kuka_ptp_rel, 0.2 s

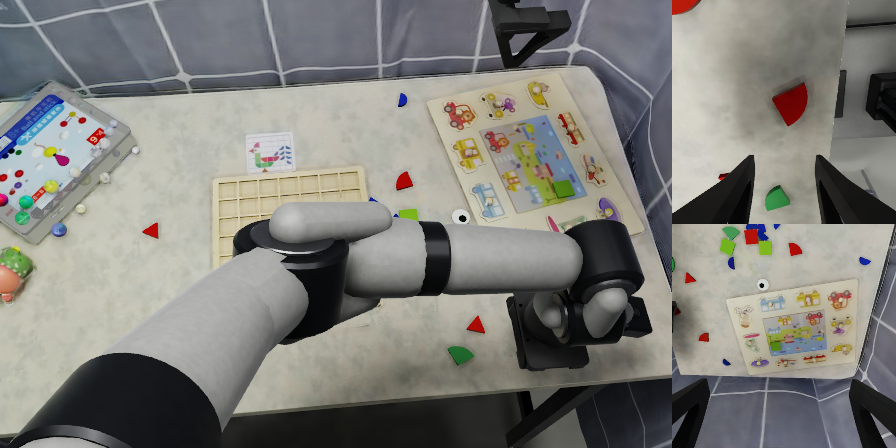R joints -91 46 -72 -92 9 39 -85, 483 -175 333, -1 -1 -100, 100 -3 -1, 89. L joints -47 -25 -90 -72 56 81 4, 233 -208 45, -1 1 -100, -100 7 1, 38. Camera 19 56 837, 46 -6 -89, -13 -99 0

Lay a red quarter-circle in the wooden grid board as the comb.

R: PTP_REL {A1 -0.85, A2 -0.34, A3 -1.03, A4 0.68, A5 0.88, A6 -0.38, A7 0.50}
L: PTP_REL {A1 -1.10, A2 -3.06, A3 -2.30, A4 4.13, A5 2.21, A6 -2.49, A7 -0.37}
